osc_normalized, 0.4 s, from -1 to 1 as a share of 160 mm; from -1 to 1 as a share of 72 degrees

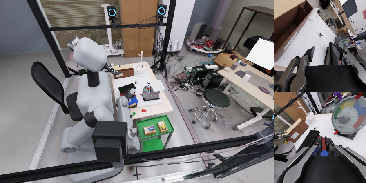R 312 263 134, 48 74 -47, 60 -67 -44, 13. L 204 589 136, 79 -27 -55, 26 -66 70, 60. Camera 126 -650 1070, 17 68 -71, 97 -23 1

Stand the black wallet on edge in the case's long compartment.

[0.000, 0.000, 0.000, 0.000, 0.000, 0.000, 0.72, 0.146, -0.539, -0.171, -0.290, -0.087, -0.093, -0.64]
